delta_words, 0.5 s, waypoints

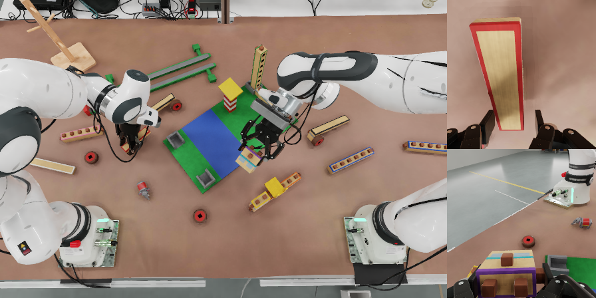R 76 826 284, -56 51 -65, -73 6 68, 75. L -396 992 380, -35 86 -37, 72 -1 -70, 53. Camera 1036, -1 94 35, 100 1 0

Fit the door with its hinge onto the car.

R close 40 L left 6 down 20 tipaway 0 close 1
